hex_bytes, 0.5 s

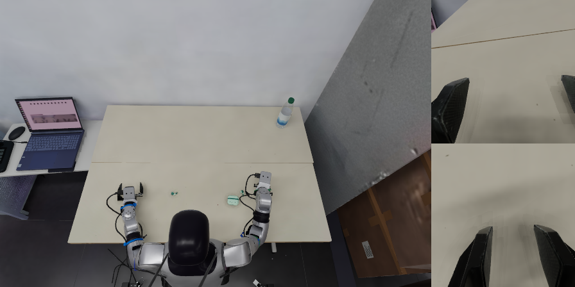R 261 1110 442, 22 76 61, 97 -10 -23, 34. L -391 1120 442, -18 23 96, 97 20 14, 82. Camera 1150, 2 85 52, 100 -2 0

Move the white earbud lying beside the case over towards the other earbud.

7715AE7468DC3A5748995800800800800800800000
